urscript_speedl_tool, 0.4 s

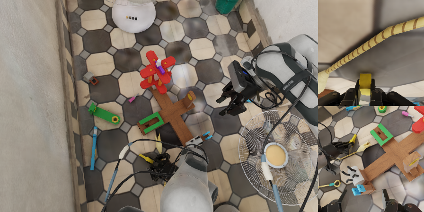R 303 731 227, -45 84 -30, 4 35 93, 60. L 37 982 30, -61 70 36, -51 0 -86, 19. Camera 1003, 8 95 30, 100 -8 0

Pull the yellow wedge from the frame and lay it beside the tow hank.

speedl(in_tool([0.000, 0.000, 0.000, 0.00, 0.00, 0.00]), a=5) # right
rq_move(82) # right
speedl(in_tool([0.000, -0.001, -0.001, -0.01, 0.00, 0.00]), a=5) # left
rq_move(172) # left
